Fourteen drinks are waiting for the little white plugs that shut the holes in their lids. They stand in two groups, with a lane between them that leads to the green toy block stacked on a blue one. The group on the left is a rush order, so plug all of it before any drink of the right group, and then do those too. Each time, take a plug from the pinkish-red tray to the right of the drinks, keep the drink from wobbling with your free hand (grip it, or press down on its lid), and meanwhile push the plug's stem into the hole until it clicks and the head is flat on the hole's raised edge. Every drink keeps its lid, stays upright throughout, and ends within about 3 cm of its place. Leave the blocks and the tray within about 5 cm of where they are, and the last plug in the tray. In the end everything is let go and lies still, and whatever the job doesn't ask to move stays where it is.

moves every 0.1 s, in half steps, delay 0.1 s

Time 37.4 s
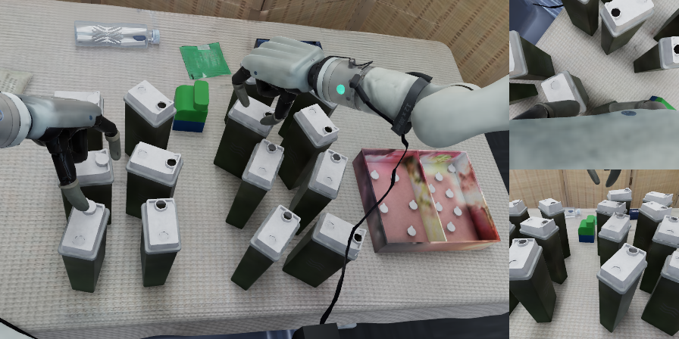C556 R544643367477593473431504572031e608543315 L489642326553573457527533590094e455540271

R637504504498508506500e638520472 L574516409498538498500
R639514504498508506500e634532465 L550522438498524500500
R637522504498510506500 L530522466498512498500
R635538505498510502500 L511512489
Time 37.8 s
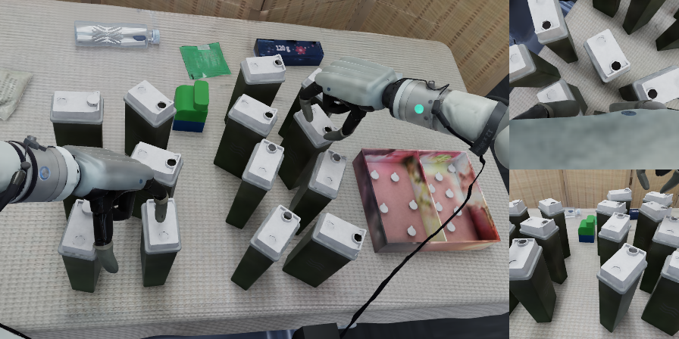C556 R570645365470591471434503575031e634548310 L501646310542572445548534581094e455539270

R635546507500508502500 L508502497
R629560505500508504500 L504498502
R623572503500506502500
R614582500500506504500 L502496502
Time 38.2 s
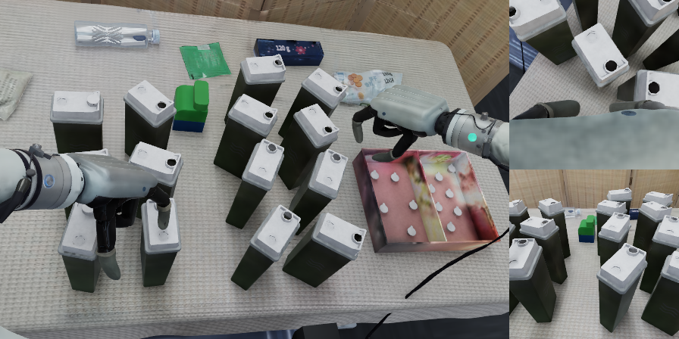C556 R596656365465589471439502579031e648557305 L502647309542572445548534581094e454540271

R608588500500506504500 L502496502
R598598497498508504500
R592602498498506504500
R572598497498504504500
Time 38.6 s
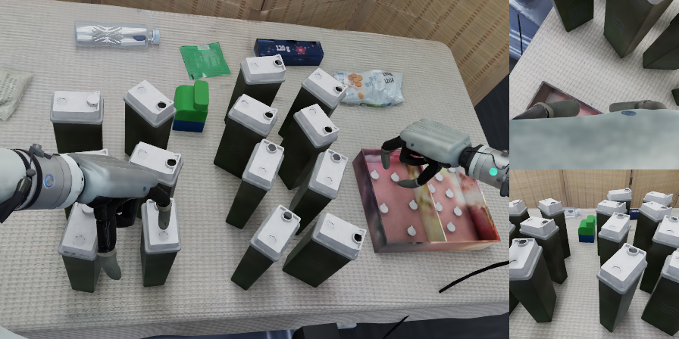C556 R617674365461588472443501582031e654574306 L502647309542572445548534581094e454540271

R556594498500502502500
R528566500
R512544499
R502516502
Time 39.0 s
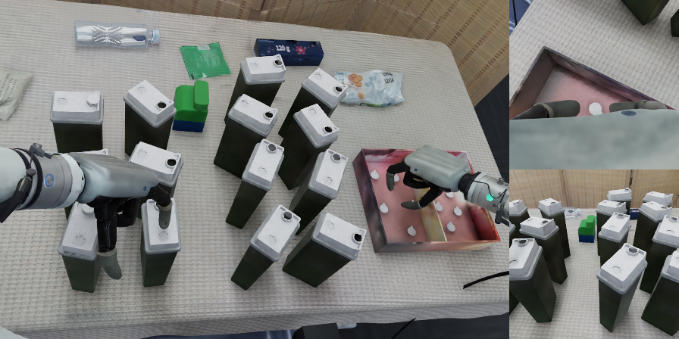C556 R626691365459587472444501583031e655591306 L502647309542572445548534581094e454540271

R504506500
R504498502
R504498502
R504498502
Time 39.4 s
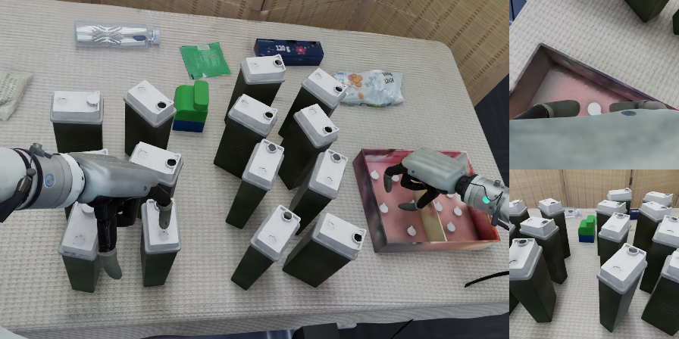C556 R626692365459587472444500583031e654594306 L503647309542572445548534581094e454540271

R504498502
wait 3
R500512500 L500504500
R500522500 L500508500
R498538498 L500514500
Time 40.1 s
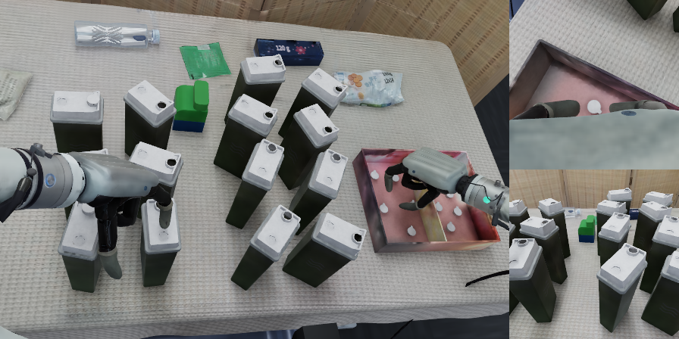C556 R627693365459587472444500583031e654596306 L503647309542572445549533581094e454541271

R498546498 L498518500
R498546496 L498518500
R498542496 L498518500
R498532498 L498518500
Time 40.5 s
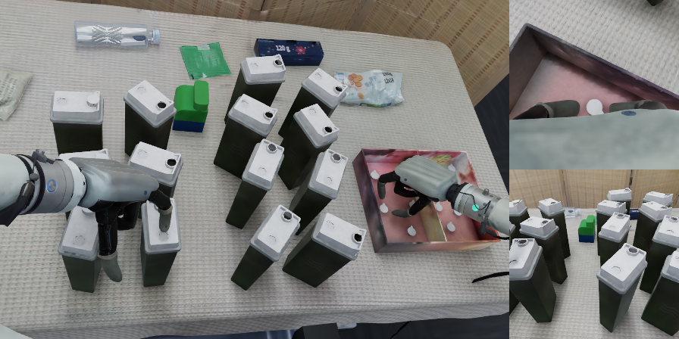C556 R627702365459587472444500583031e651604306 L503650309542572445549533581094e453543273

R496524498 L498518500
R498514498 L498516500
R498510498 L498514500
R498506498500500500491 L498508500
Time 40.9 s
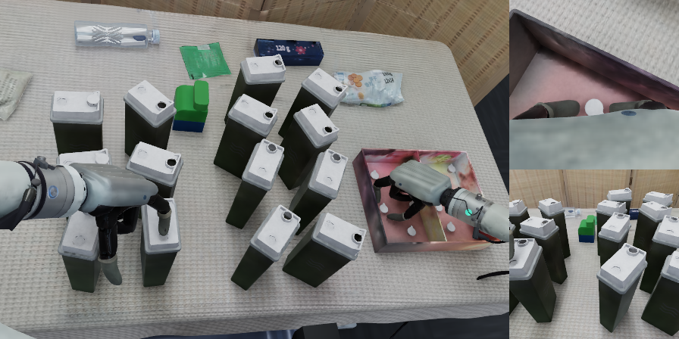C556 R627706365459587472444500583031e649610305 L503653309542572445549533581094e451545274

R498502498500500500491 L498504500
R500500498500500500482
R500500500500500500483
R502500502500502500489
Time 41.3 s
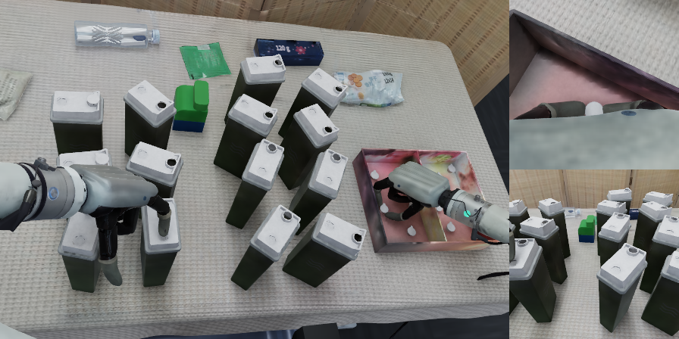C556 R626706365459587472444500583017e649610305 L503654309542572445549534581094e451546274

R500500502500500500490
R500500502500500500494
R500500500500500500494
R498492498500500500494 L500504500
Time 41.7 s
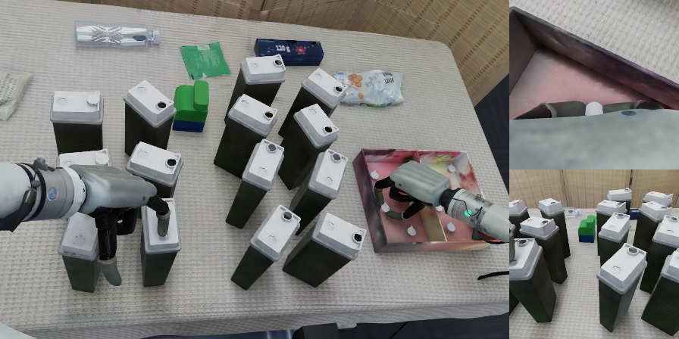C556 R627706365459587472444500583016e649610305 L503654309542572445549534581094e451546274

R498482500 L500506500
R500456504 L498506498
R502436504 L496506498
R502430506 L496506498
